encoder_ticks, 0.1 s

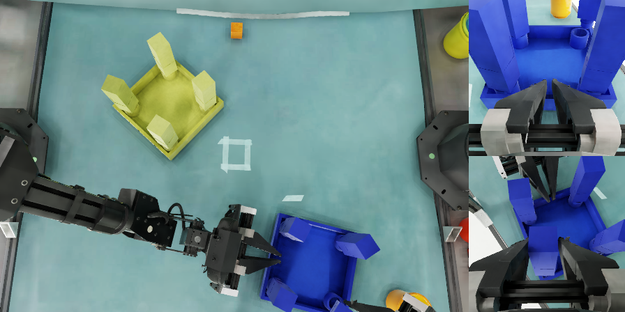R joints 61 13 15 -44 74 113, -263 -165 144, 40 54 -74, 82 -58 1, 30. L joints -22 36 24 -12 -40 6, -185 -71 41, -22 -92 -34, -97 23 0, 5. Camera -131 7 668, 21 -1 -98, 0 -100 1
2746,2200,2217,1550,2889,3339,30,1802,2453,2320,1910,1587,2122,5

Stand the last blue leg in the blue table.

2746,2200,2242,1545,2873,3356,17,1802,2460,2329,1909,1595,2121,5
